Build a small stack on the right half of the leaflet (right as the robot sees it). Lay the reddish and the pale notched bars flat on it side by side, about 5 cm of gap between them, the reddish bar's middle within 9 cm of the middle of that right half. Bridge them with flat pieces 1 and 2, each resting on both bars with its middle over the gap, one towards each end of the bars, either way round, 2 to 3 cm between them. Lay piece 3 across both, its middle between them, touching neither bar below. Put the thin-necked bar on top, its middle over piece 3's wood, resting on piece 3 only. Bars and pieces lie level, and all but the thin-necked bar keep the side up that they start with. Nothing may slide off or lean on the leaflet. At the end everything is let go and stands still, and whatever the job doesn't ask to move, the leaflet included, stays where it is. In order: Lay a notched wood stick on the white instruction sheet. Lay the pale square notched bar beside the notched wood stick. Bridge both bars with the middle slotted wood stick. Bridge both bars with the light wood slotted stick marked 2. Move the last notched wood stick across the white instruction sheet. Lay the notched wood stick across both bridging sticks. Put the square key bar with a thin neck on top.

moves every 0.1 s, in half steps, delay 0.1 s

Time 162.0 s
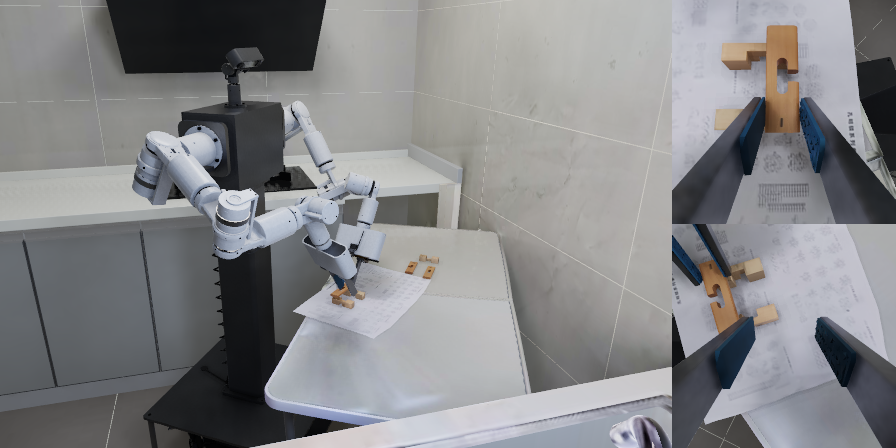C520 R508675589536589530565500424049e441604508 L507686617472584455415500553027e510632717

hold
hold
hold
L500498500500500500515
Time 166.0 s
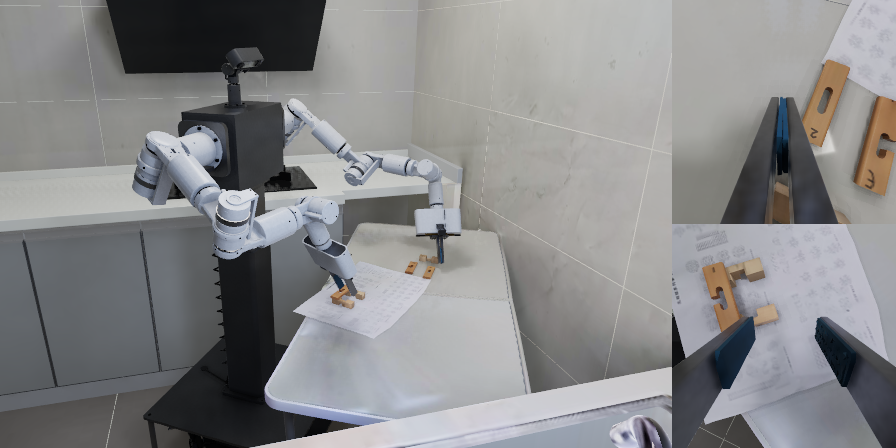C520 R508675589536589530565500424049e441604508 L591687662502582443400500495000e529614739

L500524500
L499520498
L500514500
L496508501
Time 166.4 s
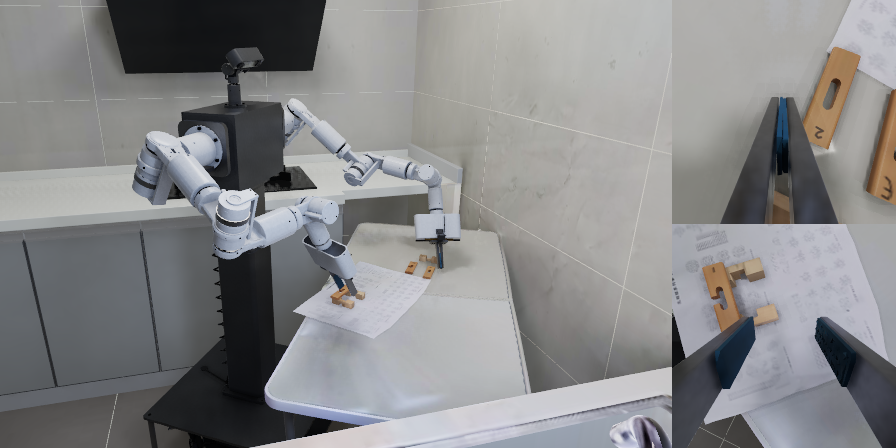C520 R508675589536589530565500424049e441604508 L591691661503582443400500495000e529615738

L492502503
L486500507
L481502511
L478504510
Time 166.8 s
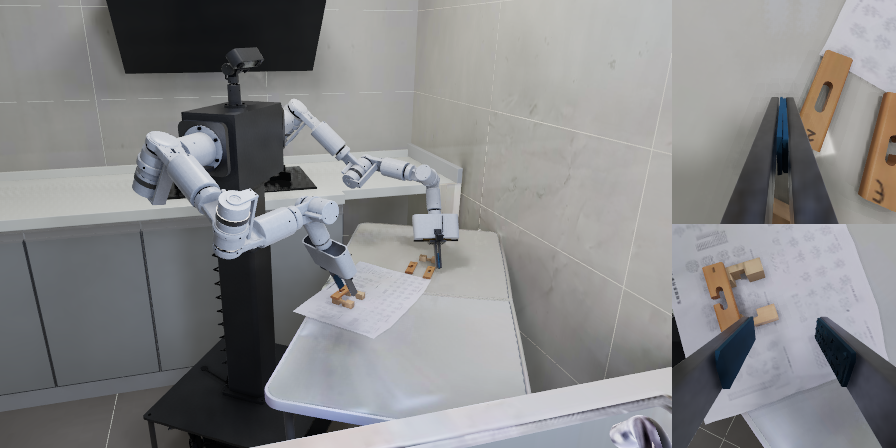C520 R508675589536589530565500424049e441604508 L588690662502582442400500495000e527618741

L478504510
L484504508
L488504509
L495500504
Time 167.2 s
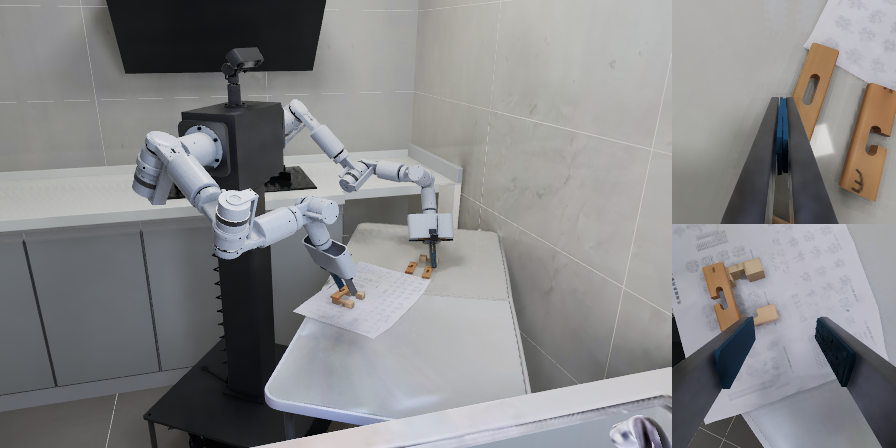C520 R508675589536589530565500424049e441604508 L585691663503581442400500496000e525622745

hold
hold
hold
L501492502
L500484500
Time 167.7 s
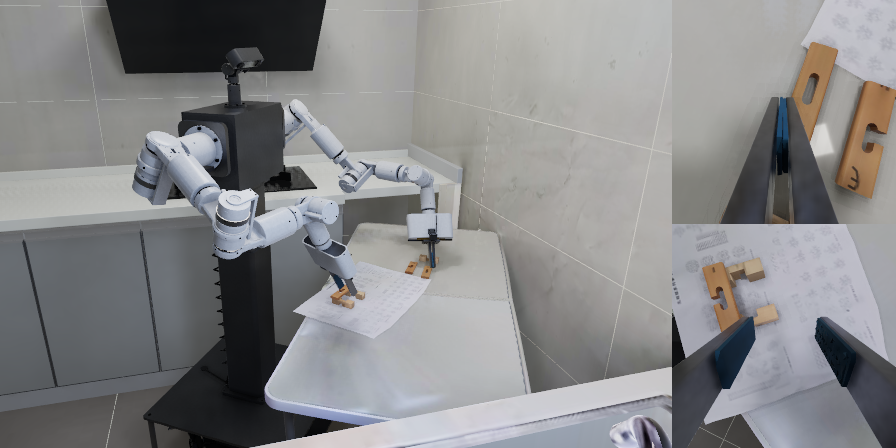C520 R508675589536589530565500424049e441604508 L584690664502582442400499495000e525622745

L497472499502504499514
L495464498504506499508
L484464491508512499526
L475468484515520499522
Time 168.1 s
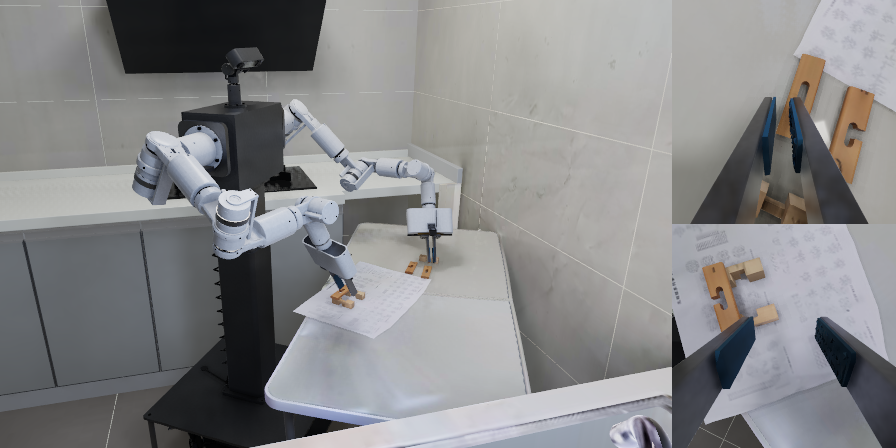C520 R508675589536589530565500424049e441604508 L582684663498585447400500503024e527619744

L477482485515520499530
L480494486512518498518
L488506491506510500507
L497514497
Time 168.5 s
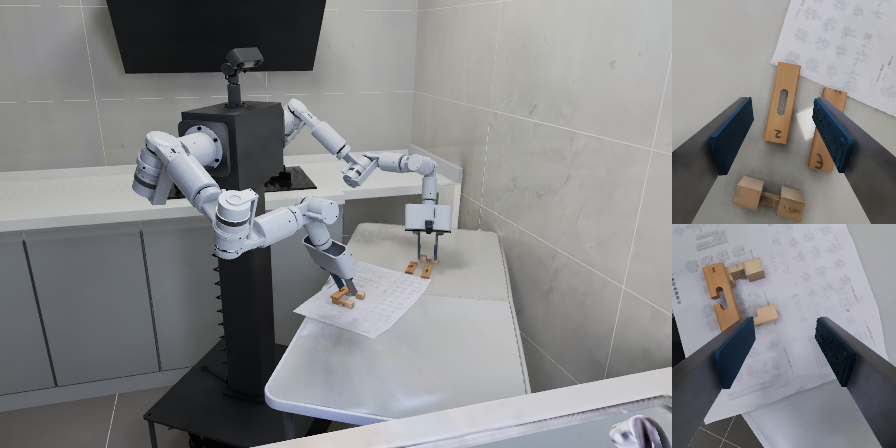C520 R508675589536589530565500424049e441604508 L578683660494588454401500513048e529615739

L501512497
L500510500
L500504500
hold
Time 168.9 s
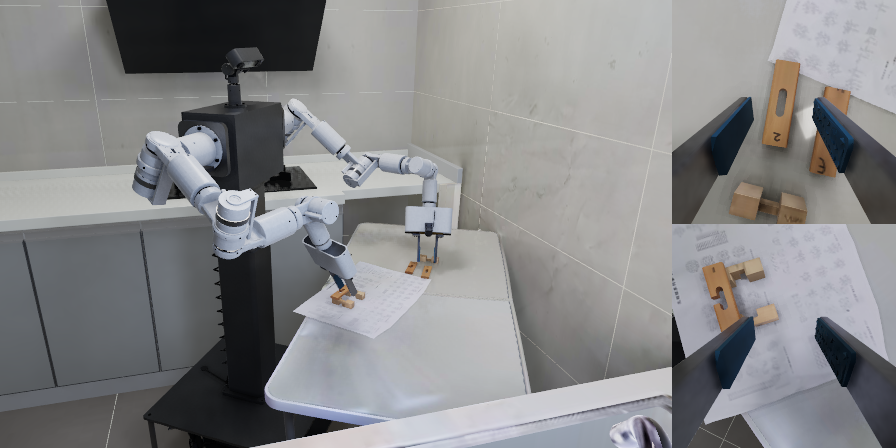C520 R508675589536589530565500424049e441604508 L578685661494588454401500513048e529614738

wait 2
L501504502502506499500
L504510505504512499500
L506518506508518499500
L509524507510524498500
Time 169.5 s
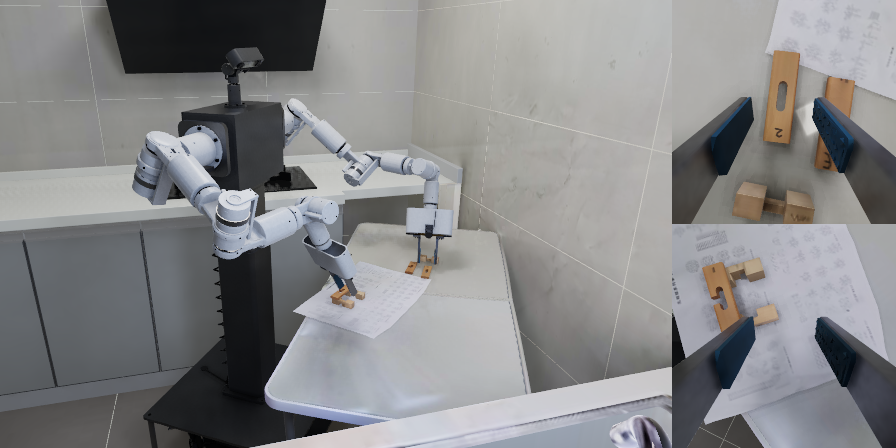C520 R508675589536589530565500424049e441604508 L579688663490590458402500522048e530610734

L506520506506516498500
L504512499502506499500
L502514499
L499508498
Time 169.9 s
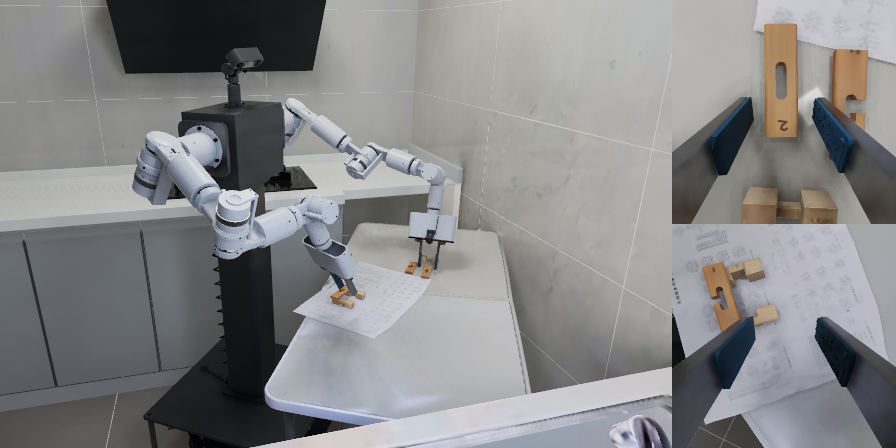C520 R508675589536589530565500424049e441604508 L580692663488592462405500530048e532602725

L499502498500500500467e498504501
L500500500500500500467
L500500500500500500478
L499500498500500500489
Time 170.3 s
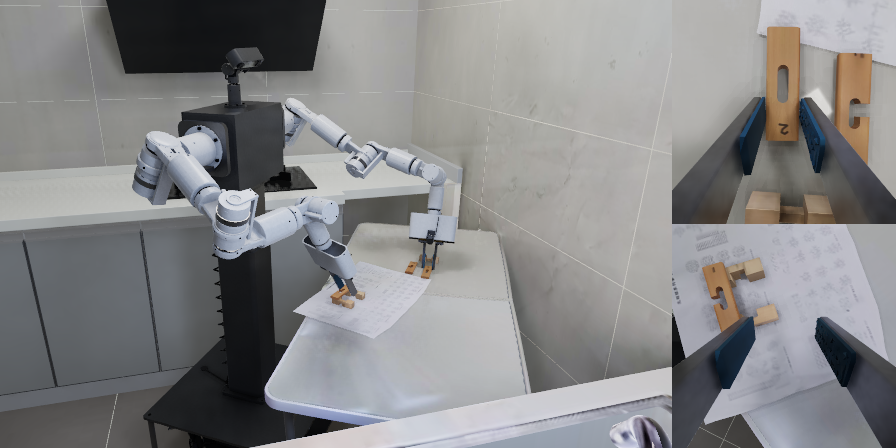C520 R508675589536589530565500424049e441604508 L580692663488591461405500530027e532601724

L499500498500500500489
L500500500500500500489
hold
L500490500
L500482500
L495472498
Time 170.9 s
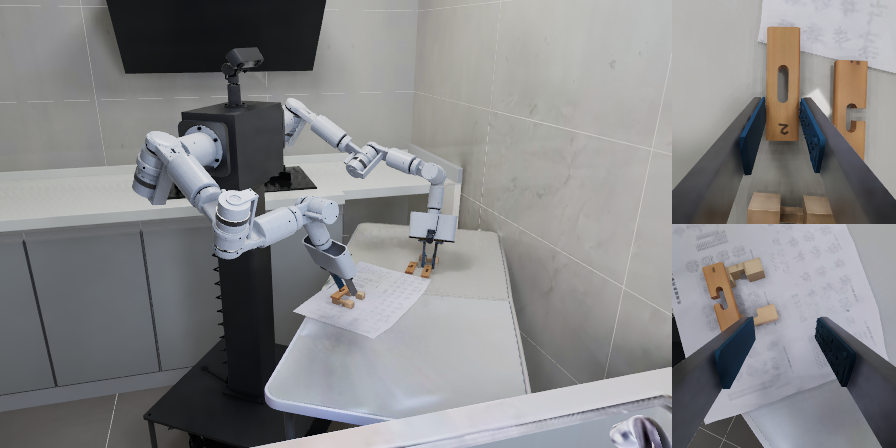C520 R508675589536589530565500424049e441604508 L580688662488591461405500530027e532603726

L491464493
L472470476500504500490
L454478461500506500490
L433488443500508500490
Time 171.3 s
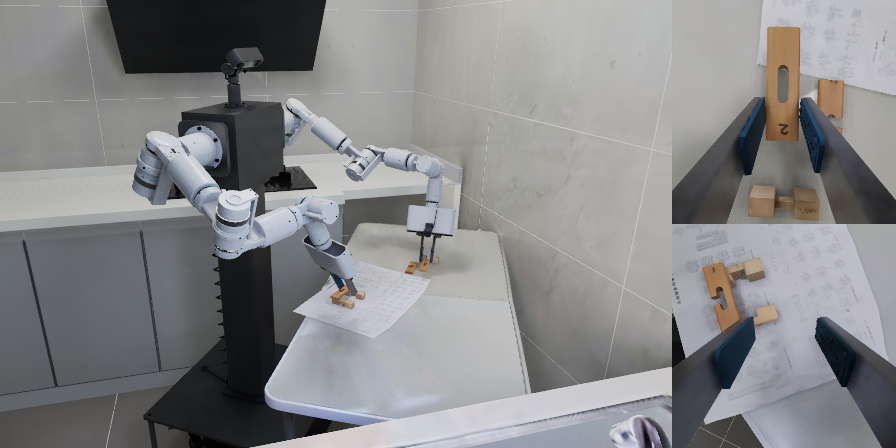C520 R508675589536589530565500424049e441604508 L575683657487591461405500532027e530607728

L417492428500510500490
L403496420500512500490
L399494413500514500490
L398494411500512500490
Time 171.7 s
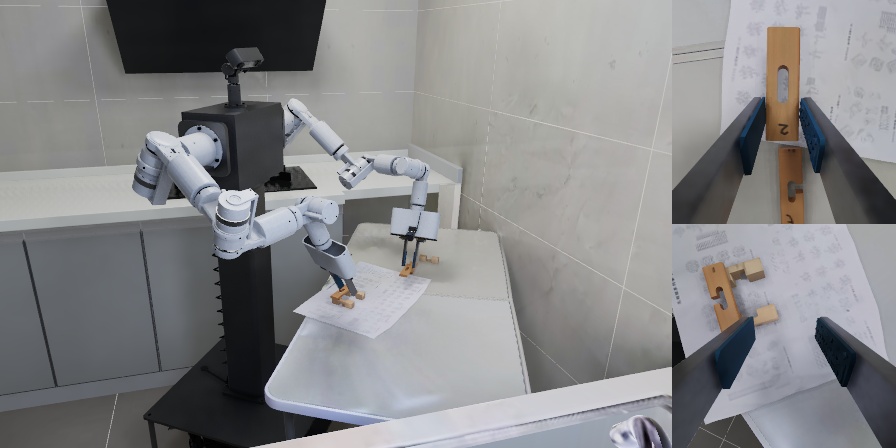C520 R508675589536589530565500424049e441604508 L555682641484591463408500539027e525614723

L398494411500512500490
L398492411500514500490
L398490411500512500490
L408492423500510500490e477488449
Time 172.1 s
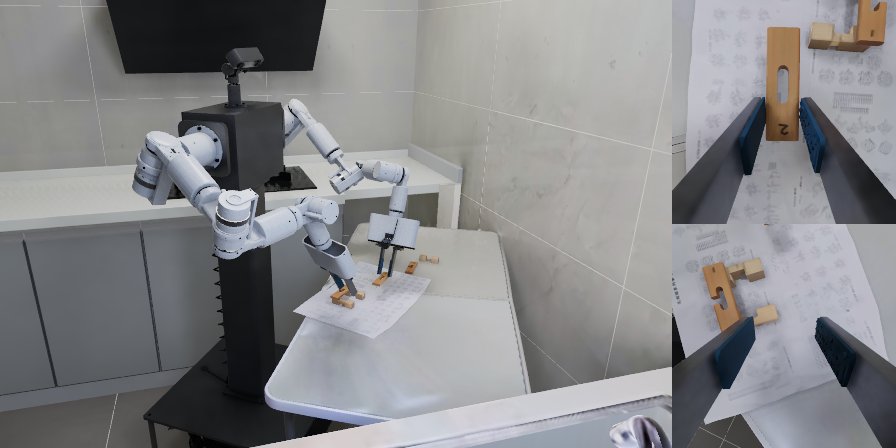C520 R508675589536589530565500424049e441604508 L530680619480592465412500548027e518615709

L419494429500510500490e480482452
L441498449500508500490
L457502462
L478510480500502500490
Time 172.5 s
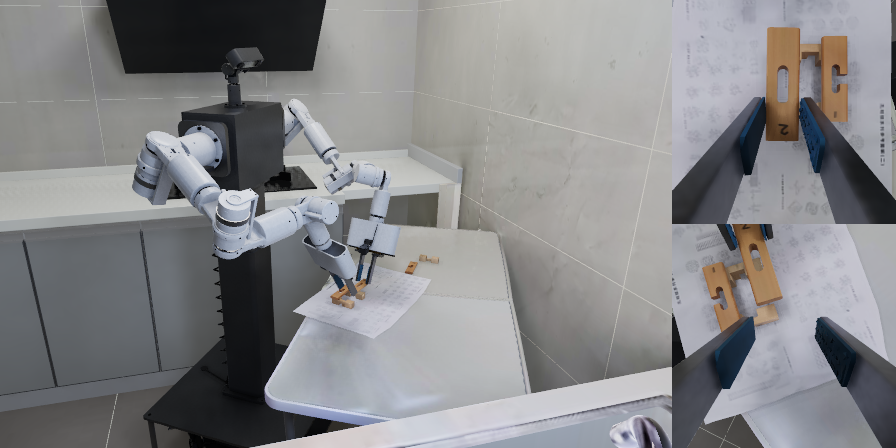C520 R508675589536589530565500424049e441604508 L518680609479592466415500552026e514613701

L492516495
L497512497
L499510498
L500506500
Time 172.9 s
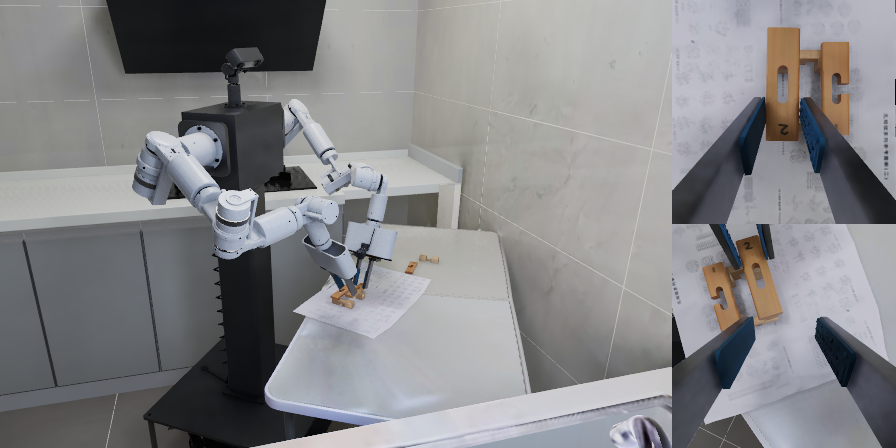C520 R508675589536589530565500424049e441604508 L518682609479592466415500552026e513614700

hold
hold
hold
L499504498
L499506498
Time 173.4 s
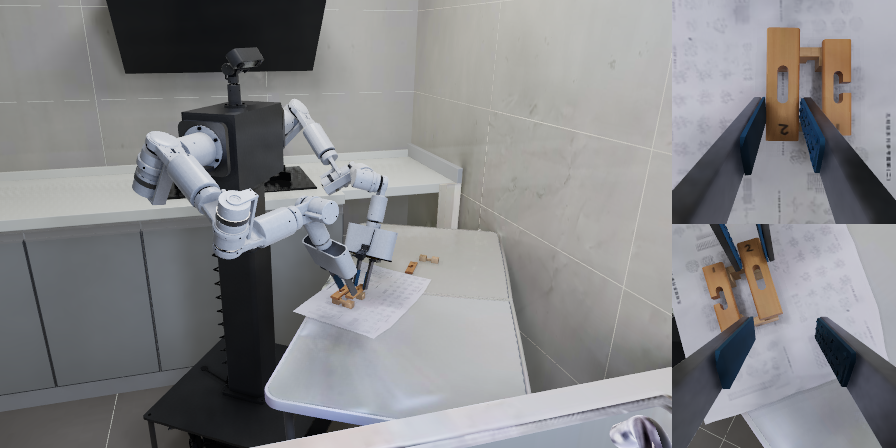C520 R508675589536589530565500424049e441604508 L518683609479592466415500552026e513614700

L500510500500498500490
L500514500
L500514500
L500510500
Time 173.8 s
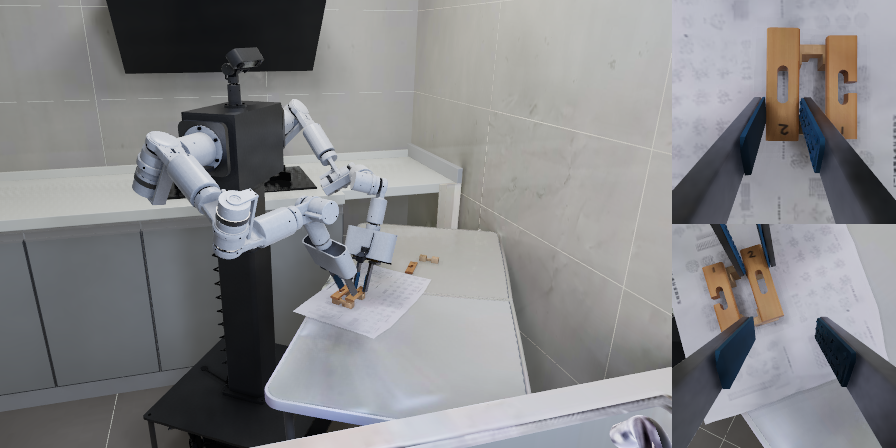C520 R508675589536589530565500424049e441604508 L518685609479592466414500552026e512615700

L501504502
hold
hold
hold
L500500500500500500515
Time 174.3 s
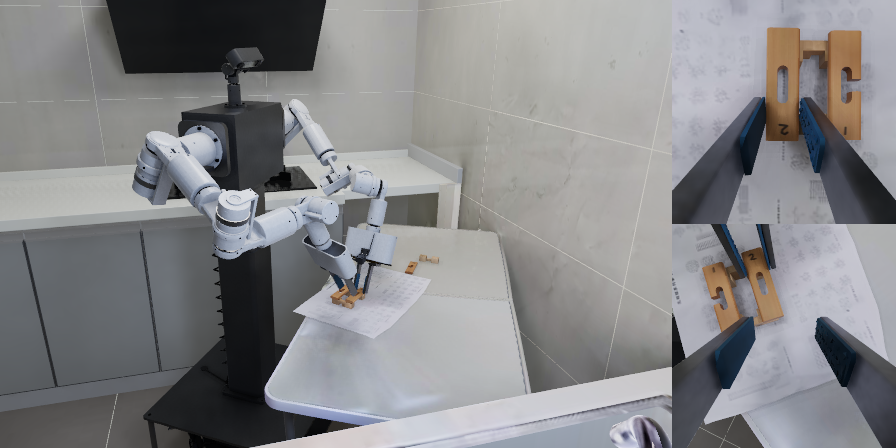C520 R508675589536589530565500424049e441604508 L518686609479592466414500552026e512615700

L500498500500500500515
L500498500500500500509
hold
hold
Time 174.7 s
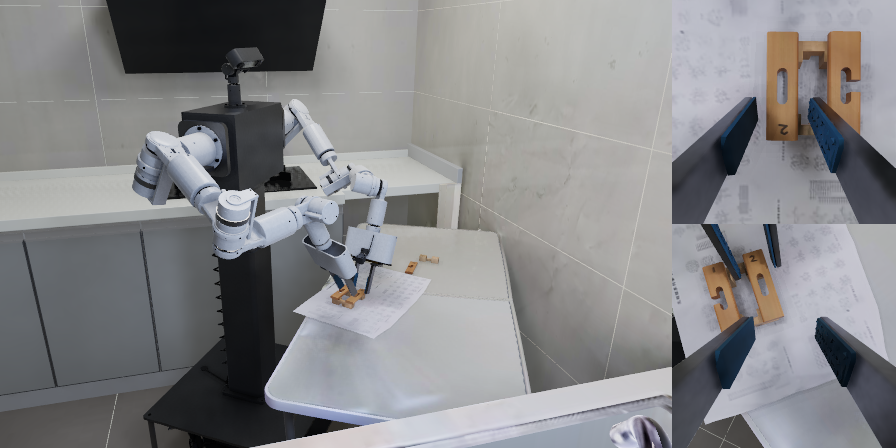C520 R508675589536589530565500424049e441604508 L518686609479592466414500552041e512615700

hold
L500490500
L500482500
L504474505
L508466510
L523476528499496498500
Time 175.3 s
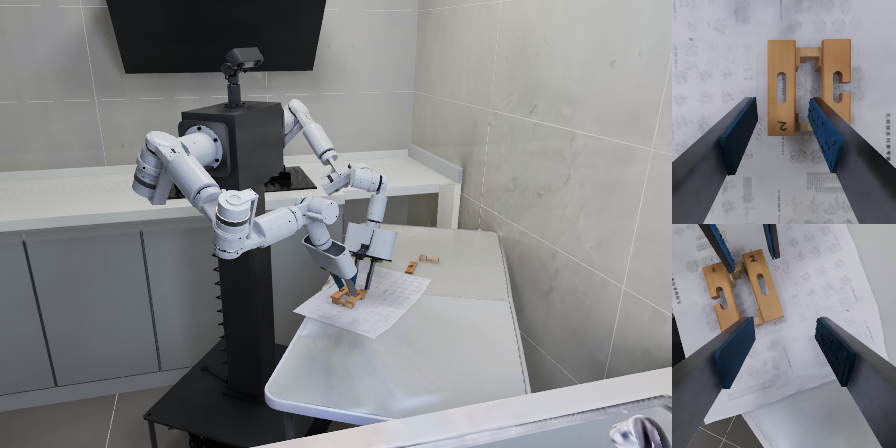C520 R508675589536589530565500424049e441604508 L518680610479592466415500552041e514615703

L537488544
L557500569502494499500
L570504588504492499500
L579506601504492499505
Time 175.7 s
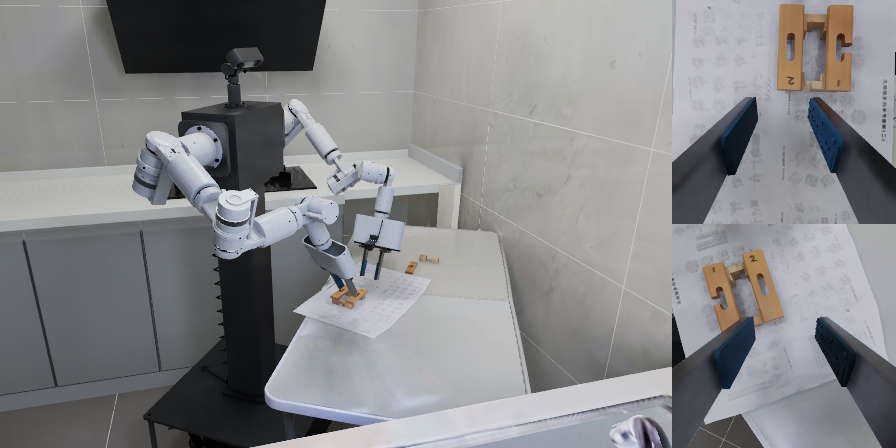C520 R508675589536589530565500424049e441604508 L530679623482592466412501548041e520616713

L583508606504490499505
L585510607504490499500
L585508607504490499500
L585506605504490499500
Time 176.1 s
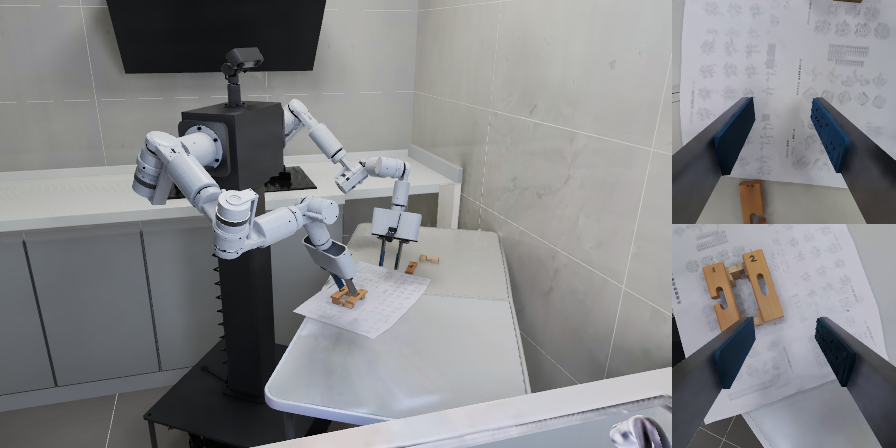C520 R508675589536589530565500424049e441604508 L550681649485593467409500541045e526617732

L582506604502492499500
L574506594502492499500
L563506581504492499500
L547506560502494499500
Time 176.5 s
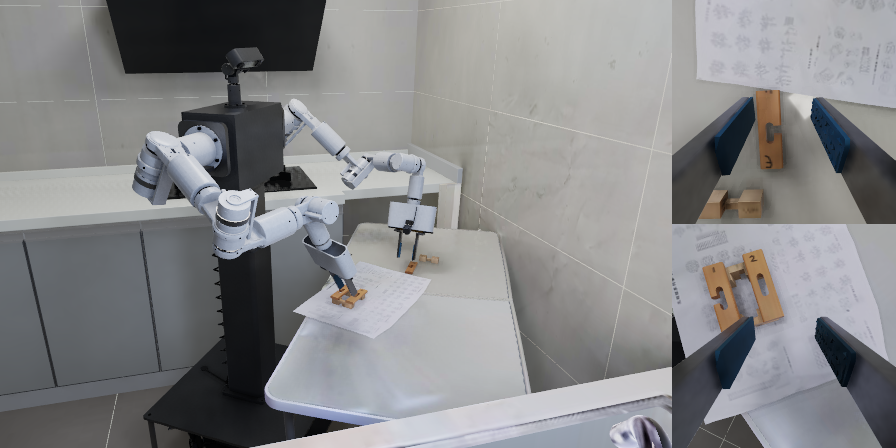C520 R508675589536589530565500424049e441604508 L563682666487594468407500537045e529615742

L533508539
L518514521
L505516507
L501514502
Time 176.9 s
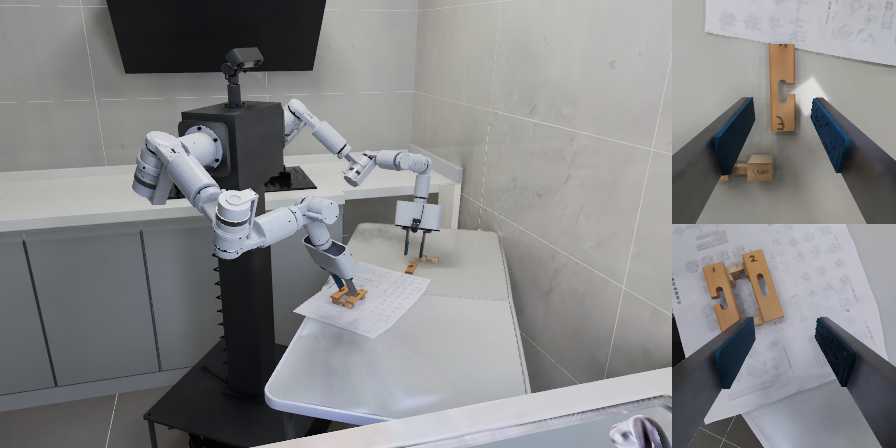C520 R508675589536589530565500424049e441604508 L568685672488594468407500536045e530614745

L500512500
L500506500
hold
hold
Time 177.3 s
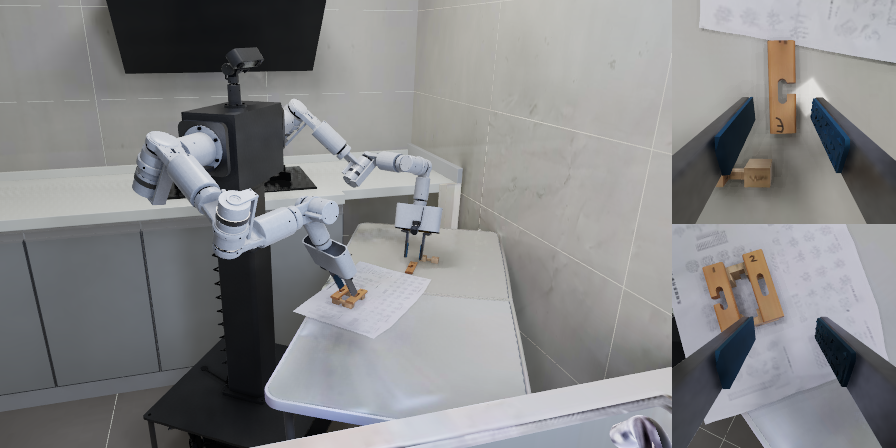C520 R508675589536589530565500424049e441604508 L568686672488594468407500535045e529615745

hold
L500504500502498499500
L500508500
L500514500
L500520500
L500522500
